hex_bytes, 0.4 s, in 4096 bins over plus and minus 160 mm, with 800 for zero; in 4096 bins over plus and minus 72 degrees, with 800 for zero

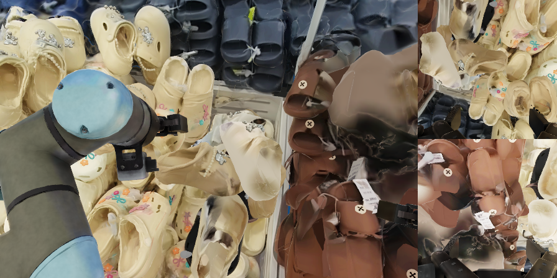R 343 599 216, 7 89 45, -98 -3 21, 88. L -110 593 379, 6 89 45, -99 10 -6, 88. Camera 1952, 0 85 52, 100 0 0

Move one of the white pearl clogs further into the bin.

8008008008008008000008AF40D9777848227B6000
